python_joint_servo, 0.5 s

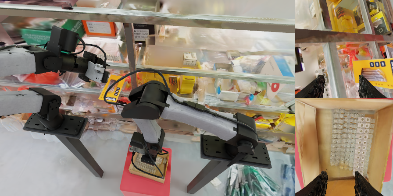R joints 83 169 60 27 -1 0, 38 -24 388, 1 13 -99, 99 -12 0, 33. L joints -19 45 17 -14 17 89, 220 179 794, 57 -52 -64, -64 21 -74, 40. Camera -243 -64 1243, 61 10 -78, 16 -99 0
right.servo_j([1.444, 2.945, 1.047, 0.466, -0.017, 0.001])
right.gripper.move(0.033)
left.servo_j([-0.326, 0.777, 0.294, -0.250, 0.301, 1.559])
left.gripper.move(0.040)

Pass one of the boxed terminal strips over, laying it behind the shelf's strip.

right.servo_j([1.427, 3.092, 1.123, 0.390, 0.084, 0.014])
right.gripper.move(0.032)
